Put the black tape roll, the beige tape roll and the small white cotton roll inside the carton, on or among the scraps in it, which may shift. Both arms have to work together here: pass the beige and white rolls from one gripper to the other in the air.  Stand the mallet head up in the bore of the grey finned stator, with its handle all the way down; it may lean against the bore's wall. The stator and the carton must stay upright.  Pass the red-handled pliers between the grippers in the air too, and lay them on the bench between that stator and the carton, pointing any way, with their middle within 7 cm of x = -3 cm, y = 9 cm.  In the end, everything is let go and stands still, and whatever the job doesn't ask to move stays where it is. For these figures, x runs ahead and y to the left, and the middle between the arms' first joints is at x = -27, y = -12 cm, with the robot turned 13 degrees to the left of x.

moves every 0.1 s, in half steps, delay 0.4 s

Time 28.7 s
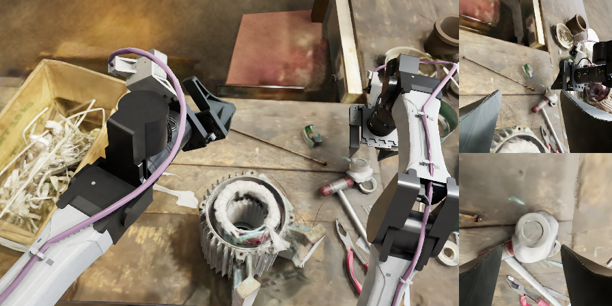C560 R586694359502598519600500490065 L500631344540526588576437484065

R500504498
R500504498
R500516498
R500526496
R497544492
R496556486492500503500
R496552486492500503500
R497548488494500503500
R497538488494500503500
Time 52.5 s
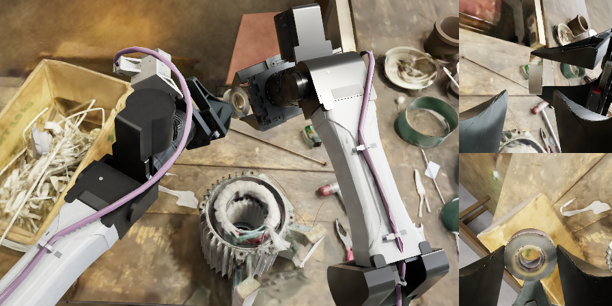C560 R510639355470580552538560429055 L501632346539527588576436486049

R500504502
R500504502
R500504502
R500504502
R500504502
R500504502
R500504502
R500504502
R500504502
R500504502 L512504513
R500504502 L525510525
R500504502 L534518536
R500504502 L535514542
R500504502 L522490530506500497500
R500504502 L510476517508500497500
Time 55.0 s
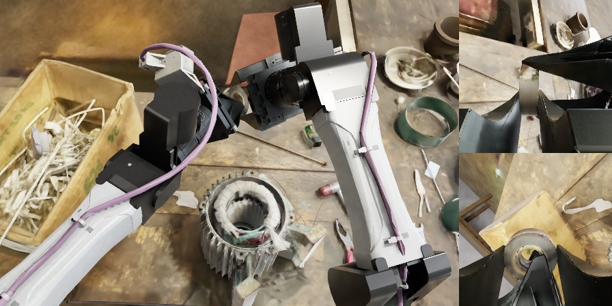C560 R509638354469579552537561430055 L508637352541528587576436485017

R556486495495506495520 L445480480499498512490
R575494501493510493500 L425476483501498522490
R563506501491510493500 L436474489503502522490
R561524505491512491500 L443476497505506526490
R563540503486516488500 L444482501501508528490
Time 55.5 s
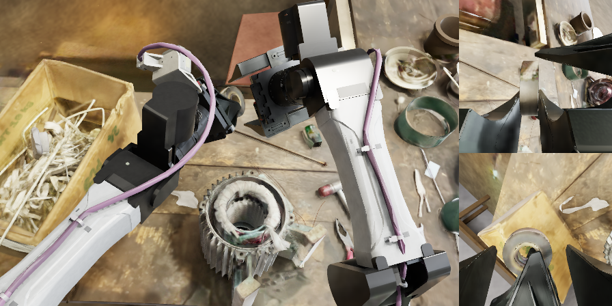C560 R512637354470581551537559428078 L505638351539530587577438488016

R566552500482518486500 L440486503502508530490
R574560497478520482494 L438486505500510532490
R576566495476522483494 L436494506496512533490
R574568493476522483500 L439500509494512533490
R575570491478524482500 L437502510492514533490
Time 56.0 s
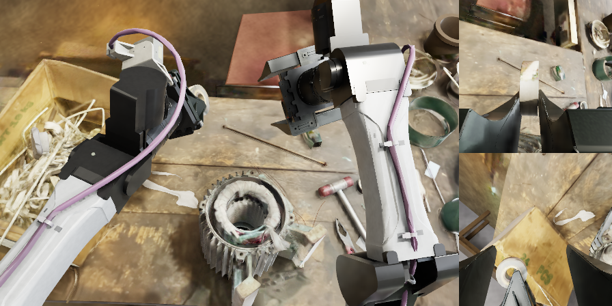C560 R525639355479585549532553421078 L489637353528540587587451495016

R575570489478524482500 L434502508490514533490
R575566489478524482500 L432498508492514533490
R577560491480526482493 L433496510492514533490
R577566489480526482493 L433498510490514533490
R577572487478526482500 L431500512490514533490
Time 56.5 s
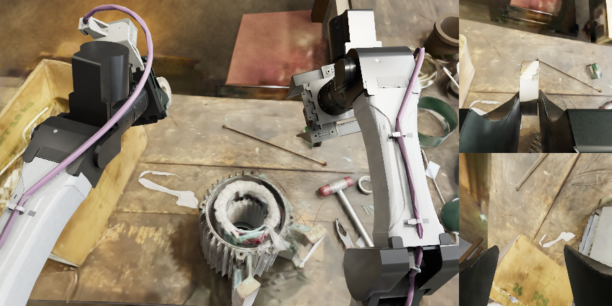C560 R539650354495592538526538411073 L473636356518551584595470498016

R577570489478528482500 L433504514490512533490
R577568491480528482500 L435506516490512531490
R579568491482528482500 L435508516488510532490
R579568489482528482500 L434516518486510534490
R579566489482528482500 L432520522486508534490
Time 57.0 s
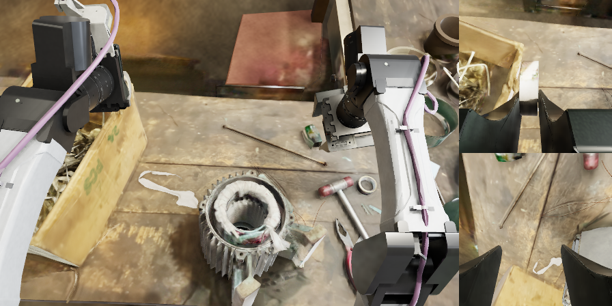C560 R553661352510596527515525404066 L455636358506560579600491499016

R577566487482528482500 L432524522486508536490
R577568483482528482500 L434530522486506534490
R578566481484530480500 L436532520484506534490
R578566479484530480500 L436536520482506534490
R556546481488522485500 L457526513487506526490
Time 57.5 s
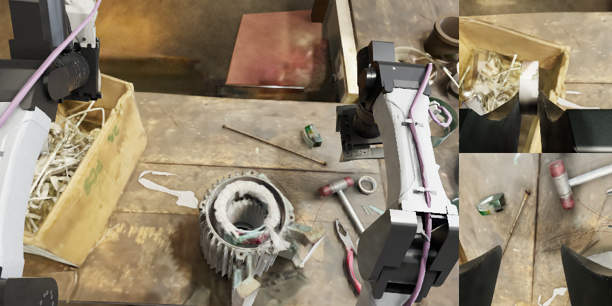C560 R568673351523597513501513401066 L440638363496568574599510496016

R554550480486520486500 L459530511487506524490
R552550478486520486500 L459532511487506524490
R553556476486520486500 L455536513485504524490
R550554476486518488500 L459536513484504522490
R536538480491514491500 L473526509490504515490
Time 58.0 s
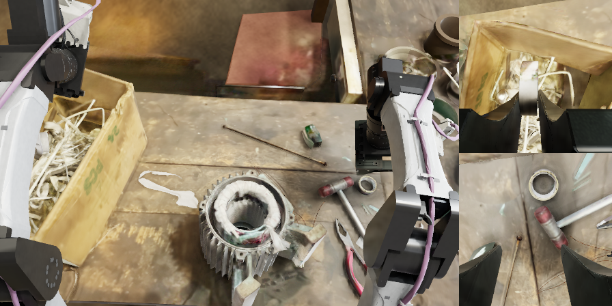C560 R581684349533594500486505401066 L428644368483572567596529493016

R522534485493510493500 L484522502493504511490
R515534488495506495500 L492520501497504508490
R511536489494504497500 L496528498495504505490
R508534485494504497500 L497536492490504503490
R508532485494504497500 L497534492492502503490
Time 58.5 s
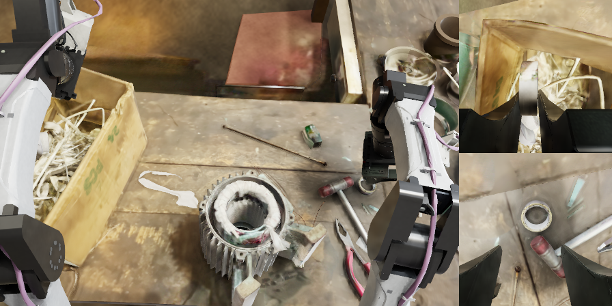C560 R588692346538592491477500403066 L420650370475574562591539490016

R508530485494504497500 L499534494494502503490
R511528487496504496500 L499536492492502503490
R511528487496504496500 L501530490492502503490
R509524487494504499500 L501522490494502501490
R509516487494504499500 L503518490
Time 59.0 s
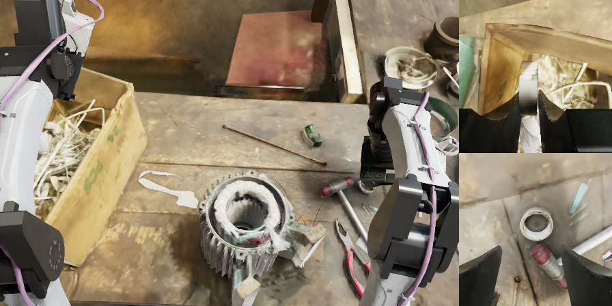C560 R589696346539591491476500403066 L419653372473573562590542490016

R507514489496504498500 L503516492
R507510489 L503514492
R507510489 L503514492
R507510489 L505514491
R505508491 L505510493
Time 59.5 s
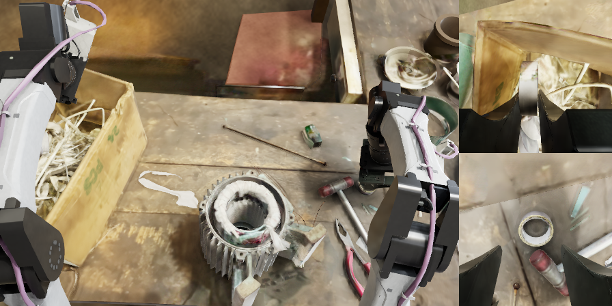C560 R590699346540591490476500403066 L418655372472574561590543489016

R504504496 L504502496
R502504498 L504496498
L504492500
L504492500
L504492500
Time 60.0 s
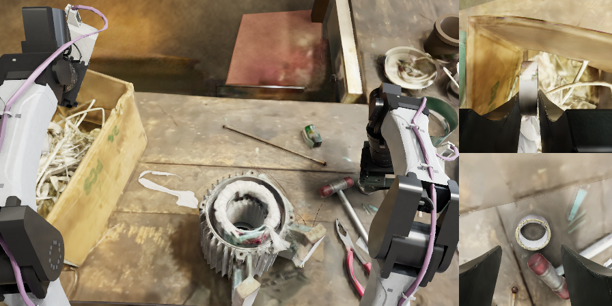C560 R590700345540591488474499403066 L418658371472576559589543488016

L504492500
L504492498
L502492498
L502494500
hold
hold
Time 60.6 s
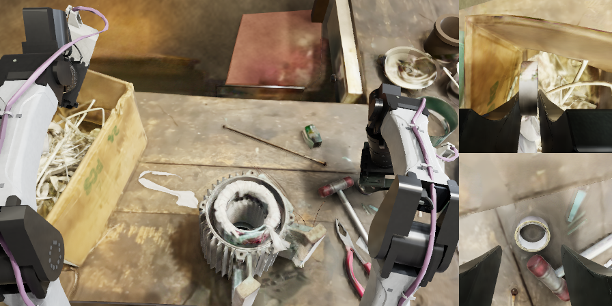C560 R590700345540591488474499403066 L418658371472576559589543488016

hold
R500518502 L500512502
R500538504 L500522502
R500552500 L502538498
R500556496 L502544496
R500534496 L501538494
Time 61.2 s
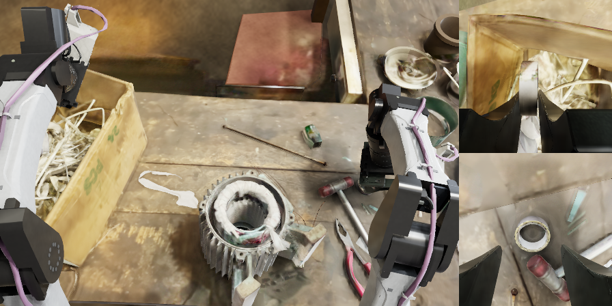C560 R590700345540591488474499403066 L418657371472575560589543488016

R500514496 L501530494
R500508496 L502514496
R500510496 L502504498
R500510496
R500510496
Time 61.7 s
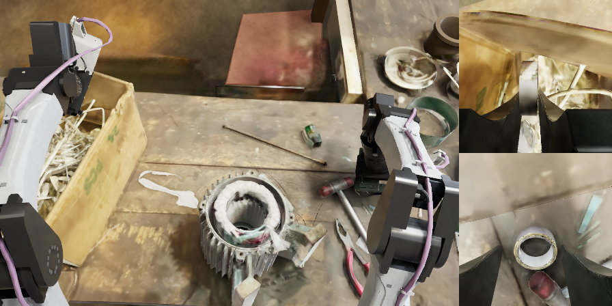C560 R591709345540591489474499403066 L418665371472575560589543488016

R500510496498500500489 L502500498500500500521
R500510496498500500489 L500500498500500500521
R500510496496500500485 L502486496500500500518
R498510496498500500491 L503474492
R498510496498500502486 L508450485
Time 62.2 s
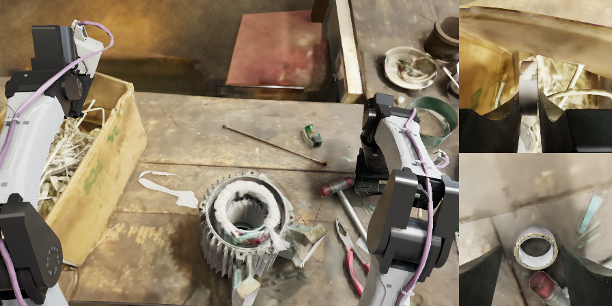C560 R591709346540591489474500403064 L418666371472575560589543488017

R498512496498500502490 L511420487
R498512496498500502485 L529406491515500490500
R498512496498500502487 L549406492524498479500
R498512496498500502488 L548434494520498480500
R498490496498500502460 L558448493519498474500
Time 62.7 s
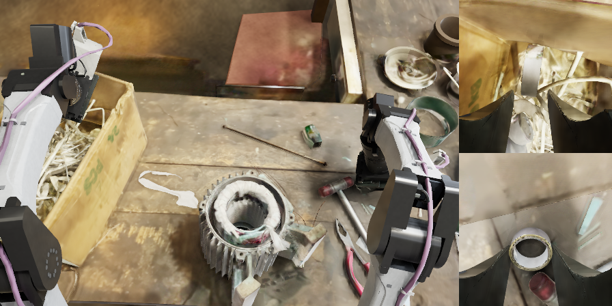C560 R591709345541590489474500403043 L419664367472578557590542486037

R498470496498500502460 L565458490516496468500
R486444502500496504460 L571464488516496464500
R478416515507492507490 L571470484514498464500
R471402528513490509490 L565482484510498467500
R456398533518484514490 L563492488508498469505
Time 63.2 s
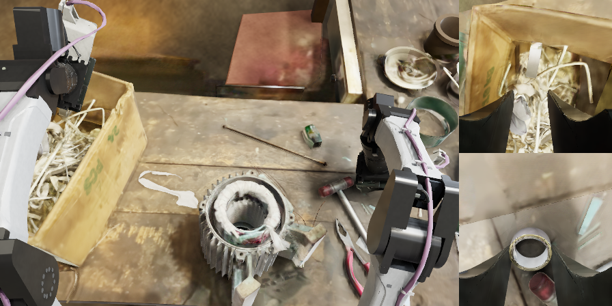C560 R591709345541590488474499403043 L426649365479572566593536490037

R436398536522478518490 L563498490506498469505
R418394538527472521490 L563498488506498469500
R431408530522476518490 L547500492503498475500
R431408526522476518490 L549498490505498475500
R426408523522474519490 L555500489505498473500
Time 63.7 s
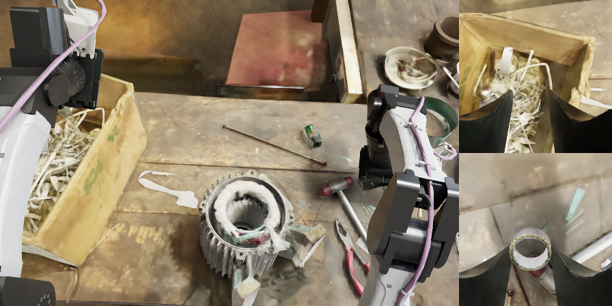C560 R589701345537592486476495403042 L437641361492568573598519493040

R414402524525470521490 L563500487505498471500
R406392523527468523490 L569498486504498469505
R406390521529466525490 L569500488504498469505
R407392517527468525490 L569504488504498469500
R407394515527468525490 L569508488504498467500
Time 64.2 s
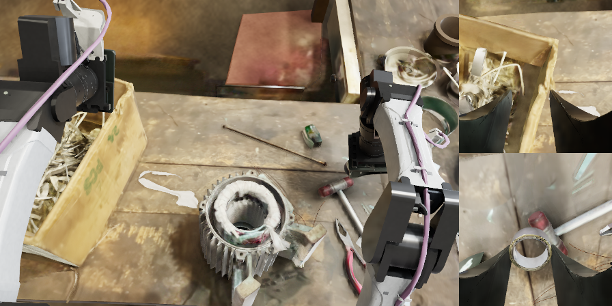C560 R577692349529596497488501401042 L447639359501564577600506494041

R405394513527466525490 L569508486502498468500
R402394510527466527490 L569508486502498468500
R402392506527468527490 L569506486502498470505
R402392504529468527490 L569508486500498470505
R402390502529468527490 L567508488500498470500
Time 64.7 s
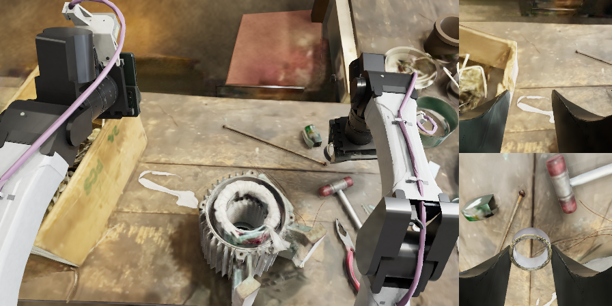C560 R563681352516598511503511401042 L460637356512556582599489492046

R401390500529468527490 L565508488500498470500
R399388500529468527490 L563508487500498470500
R399390496529466527490 L563506487500498470500
R399390494529466527490 L561504487500498470500
R400390490529466527490 L559504487498498470500
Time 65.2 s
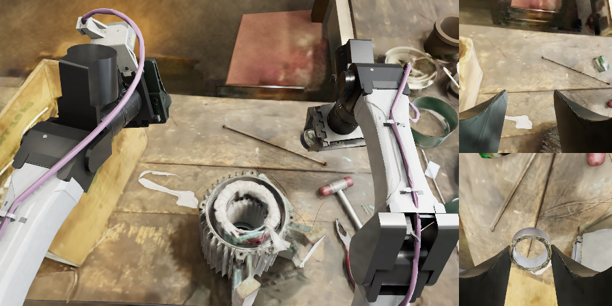C560 R548670354500597523516522404042 L473636353523548585596472490050

R400388490529466527490 L557504487499496472500
R402388487531466526490 L555502487499496472500
R406392487529468527490 L549504488497494474500
R416402484527470525490 L539506491495494476500
R428406484527474521490 L532506494496494480500
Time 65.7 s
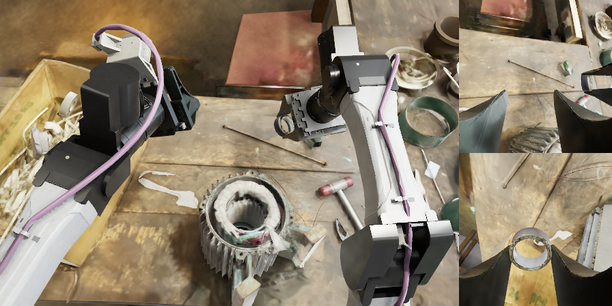C560 R532660356484593532527535410042 L486634350533537586588456485050

R446422484520478518490 L520508500496494486500
R452424484520480516490 L516510500497494490500
R454428485520482514490 L514510502495494491500
R454434483518482514490 L514512500495494493500
R456434485518482514490 L512510503495494493500
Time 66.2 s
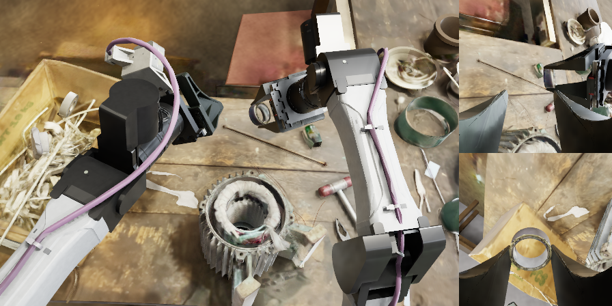C560 R519651356469588537534547418042 L496632347540530587581443483050

R460436485518484512490 L512512503497494494500
R462440486518484512490 L510510503497494494500
R462444486516484512490 L510512503495494495500
R462442484516484512490 L508512503495496495500
R468446486515486510490 L507512505496496496500
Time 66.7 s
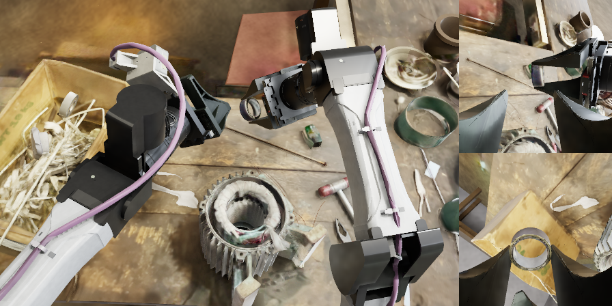C560 R515647356463584539535551422042 L499631346541527587578439483050

R472452485513486509490 L504514504496496498500
R476454485513488509490 L502514504
R478454486513488507490 L503514506
R478456484511488507490 L501512506
R478456484511488507490 L501512506
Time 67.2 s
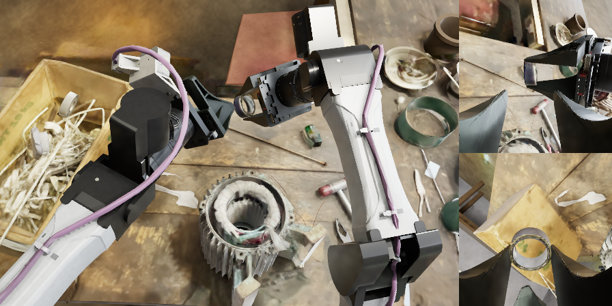C560 R512645356460582540536554424042 L501631346541526588576437483050

R482466484509490505490 L501512506
R488476485504494504490 L503512506
R495480489 L502512504
R501482492 L502512504
R502484496 L502512504
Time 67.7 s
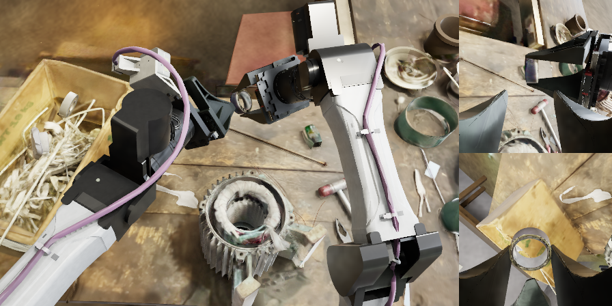C560 R510642356457580542537558427043 L501631346540526588576437484050

R502488498 L502510504
R502496500 L502506504
hold
R502504500
R502504500
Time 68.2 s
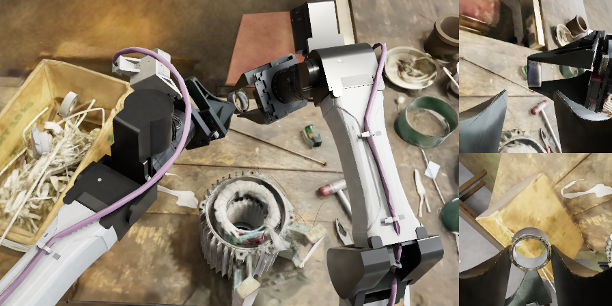C560 R509639355455579542538560429043 L501632346539527588576437485050

R502504500
R502504500
R500504500
R502504500
R502504500
R500504500
R500506502
R500506502
R500506502
R500506500 L507500507
R500504502 L516502514
L525506527
L531504537
L526502535
L520502530
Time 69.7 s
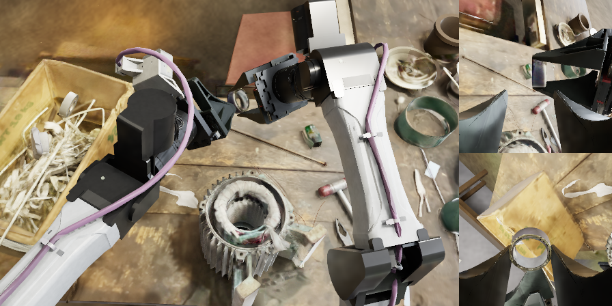C560 R509639354455579542538560429043 L501634347539528587576437486050

L510492519
L503484512504498498500
L501480506505498495485
L501480506505498495485
L498484504504498498476
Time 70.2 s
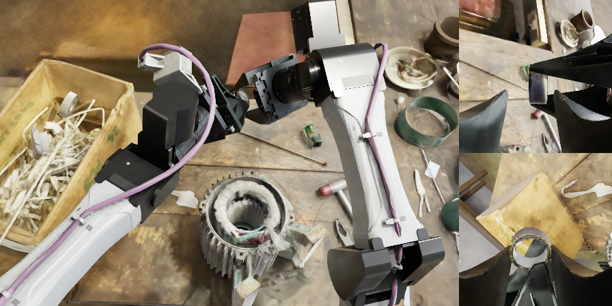C560 R509639354455579542538559429043 L507639352540530587577438486050

L498488504502498498484
L498490504502498498478
R502504502 L496496504500498500487
R502504502 L496498504500498500483
R502504502 L496498504500498500484
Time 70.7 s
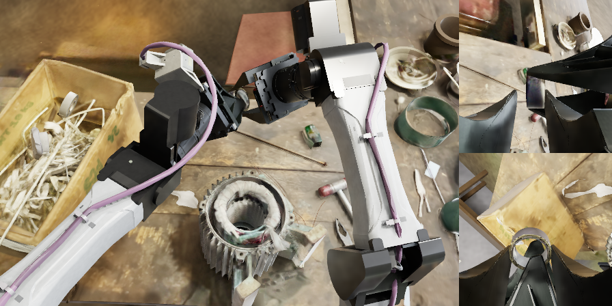C560 R509639354455579543538560429043 L508637353541528587576437485025

R516492498500500500524 L489492493500498500484
R530480494500500500524 L480486482
R548478484501492494521 L453484477499496508490
R563484485507484489500 L430478472500496514490
R568512478512472480500 L413478482501496524490
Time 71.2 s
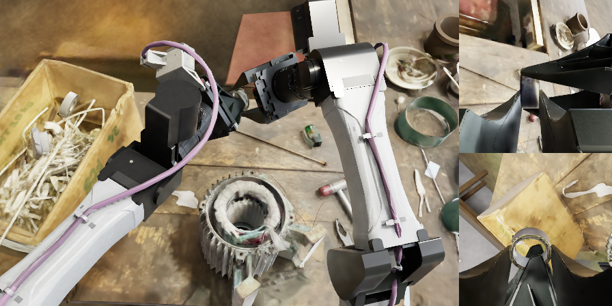C560 R509638354455578543538560430043 L508636353541527587576436484018

R565532474513464474500 L410484492502500532490
R547530472510468479500 L437488499503504526490
R550516464516466478494 L441486499503506526490
R559514455519466478494 L439486497499508528490
R558510459520468480500 L443486497501508526490
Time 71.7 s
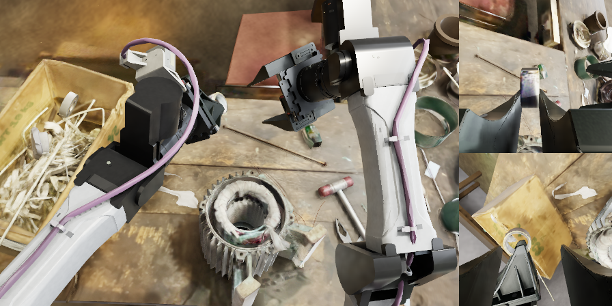C560 R520636351458581541545558432065 L497638351533536587582443493018

R562514460519468478495 L444484501501510526490
R564524460519468478495 L443492497497510529490
R568530460517468476500 L439492499495510527490
R571530457519470476500 L442494503495510527490
R571532457521468475500 L440500503493512527490
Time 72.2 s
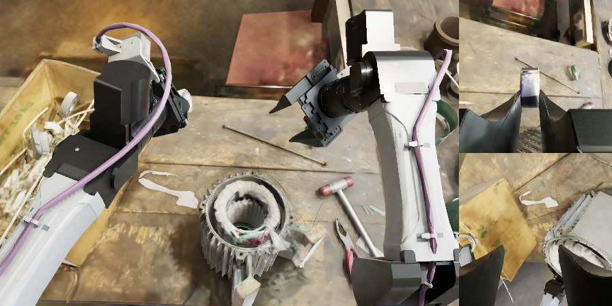C560 R530642345462584538563554444059 L483638353523544587591458497018

R573534453519468476500 L440500503491512527490
R552524466516476480500 L462500500494512521490
R550526466516476480491 L462498502496512521490
R556534461518474480491 L454502499493510523490
R567540452518472478495 L438502503491508525490
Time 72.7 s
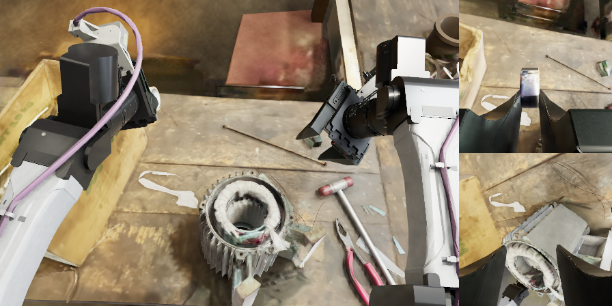C560 R544649337466585539577549460056 L468637353515553584596474500018

R546526464514478482500 L458500503494510519490
R540528463516474482500 L456502505494510521490
R543536459520472480500 L448506504491508523490
R547540452518472478500 L444510505489508523490
R544544450519468476500 L436516508487506528490
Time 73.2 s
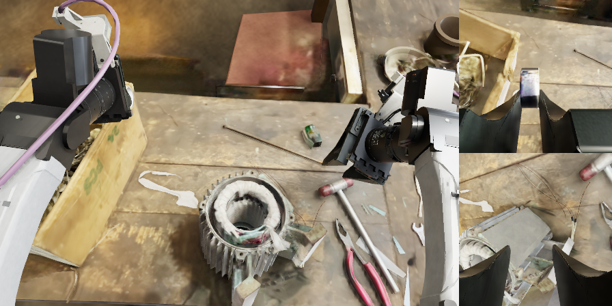C560 R556656330471586542587542473047 L457637354507559580599487501018

R542550451519464474500 L429520508486506532490
R533544458516470478500 L438516507489506527490
R527548458516466478500 L434522508485504530490
R525554459517462476500 L428526506484504532490
R516546464514468480500 L442524505487504526490
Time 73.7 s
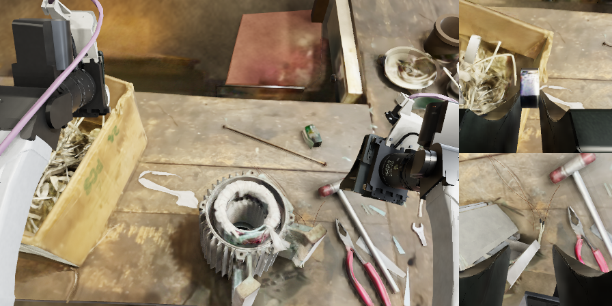C560 R565664323476585548594532490047 L446638356499565576600501500018

R512552464514466478500 L438532501483504528490
R512562464515462476500 L434534500481504530490
R508554467510468483500 L444528501485504526490
R503560471508470483500 L445534498483504524490
R500562480508472485500 L451534496482504522490
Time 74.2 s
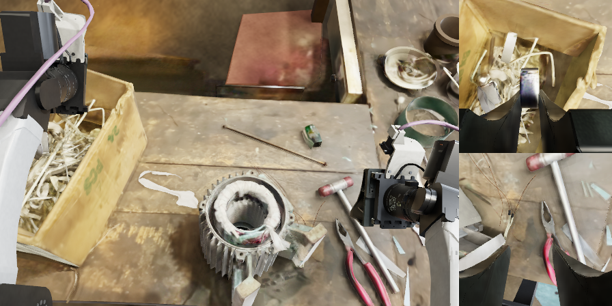C560 R571674316480584551598518509047 L433643358487571569598518500018

R497566474507474487500 L453536495482504520490
R499558476505478489500 L459536495484504518490
R498536482505484493500 L473524495489504513490
R497530488504488498500 L483526494491504507490
R495528495504492500500 L489532495493504505490
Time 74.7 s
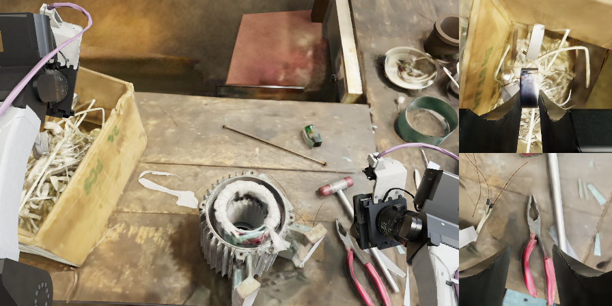C560 R573686311481583552596506527047 L423649359477575562595532497018

R493532493 L493540493492502503490
R493534491 L495542491490502503490
R491534489 L495536489492502501490
R491534489 L495530491494504501490
R491534489 L497530490494504501490
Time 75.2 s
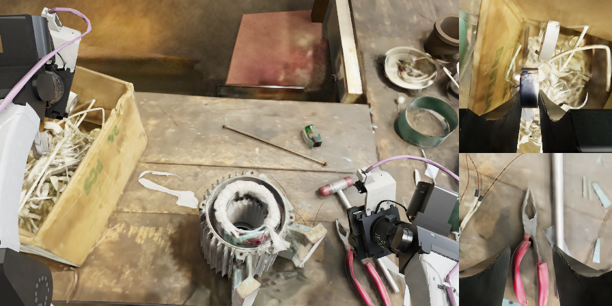C560 R574692310481583553594500533047 L418651359472575561593538496018

R491534489 L497528490494504501490
R491530489 L499522490494504501490
R491524489 L499518488494502501490
R491518489 L499516488
R491516491 L499516490
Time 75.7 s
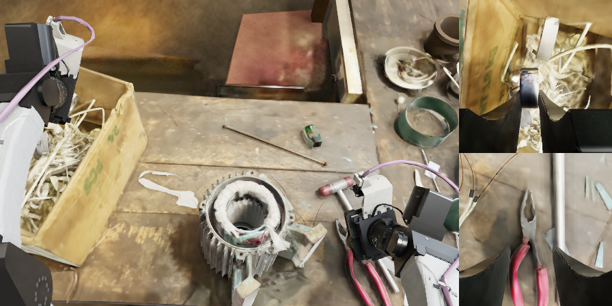C560 R574696310481582553594499534047 L418656359472575559592538495018

R491516491 L499516490
R493516491 L499516490
R493514491 L499512492
R495508495 L499504494
R498502498
L500496498
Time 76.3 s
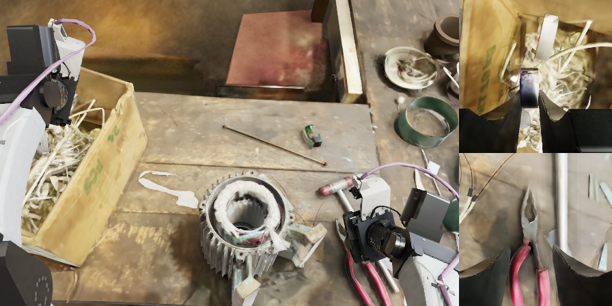C560 R573698309481583553594500534047 L418657359471576558592538495018

L502494500
L502494500
L502494500
L502494500
L502494500
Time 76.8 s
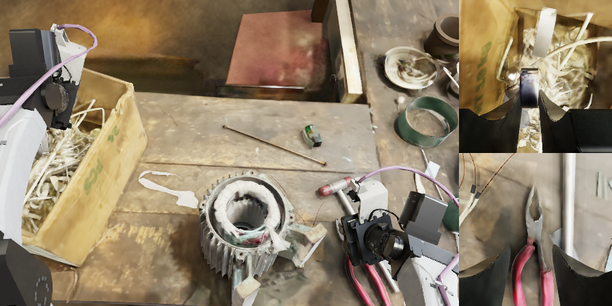C560 R573699308479583552594502535047 L417659358471577557592539494018

L502494500
L502494500
L502496500
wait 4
R502510502 L500512500
R502522504 L500524500
R500542498 L502536498
R495558491 L502544496
R495556489 L500538496
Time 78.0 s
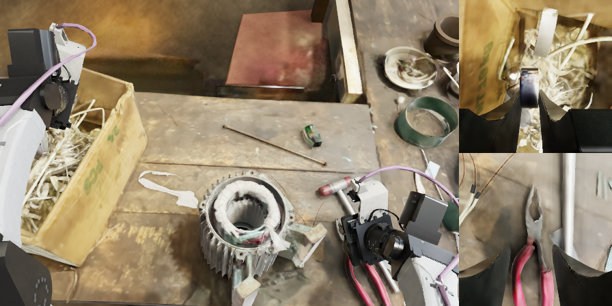C560 R573699308479582553594501535047 L417658358471577558592539494018

R495548489 L502532496
R495530491 L502518496
R495516493 L500510496
R495514491 L500508496
R495514491 L500506498
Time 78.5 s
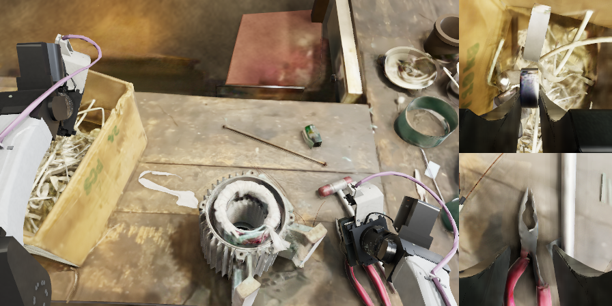C560 R573707310480582554594500535047 L417665358471576558592539494018

R495514491 L500506498498500500521
R495514491 L500506498498500500521
R495514491496500500488 L503488494498500500518
R495514491496500500488 L505468489
R493514489494500503484 L509438487504500496500
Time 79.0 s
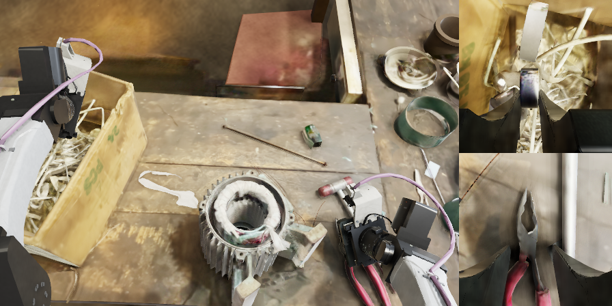C560 R574708310480582554594500535047 L417666358471576558592539494019

R490514487493500505491 L513404492511500493500
R490514487493500505494 L514400498515500492500
R492514485493500505490 L520408500520498480500
R492514487493500505490 L530424496518496466500
R490514487492500503486 L540436495519496455500
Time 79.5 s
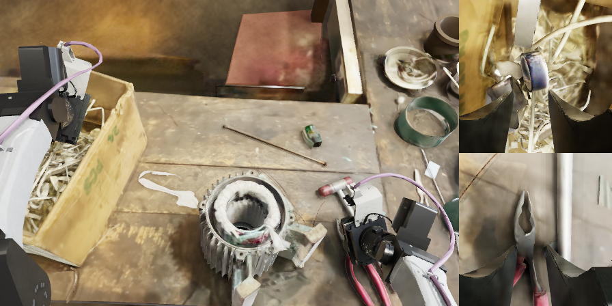C560 R574708311481581555594498535030 L418665354472580554592538492038

R490516487492500503488 L550440498520498451500
R492494487492500503479 L560444499520500449500
R492474487492500503479 L568448498518500448500
R494446499497504508479 L570456500514502448500
R498418520505508511490 L570460500512502450500
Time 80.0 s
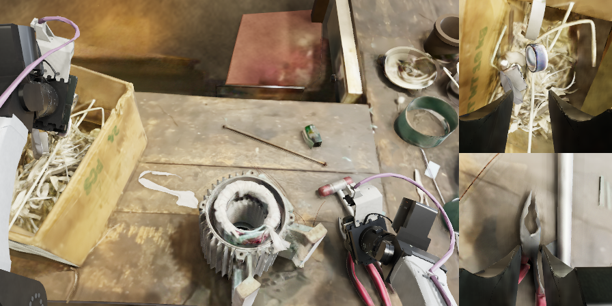C560 R574708311481581555594498535022 L422650352484578560597524495038

R505408540515510508490 L559464501509502459500
R513392579528514515490 L564466498507504457511
R511390593529520525490 L570466498507504455511
R505410578525516523490 L560468497506504463506
R499420577520516530490 L566472498505504461507
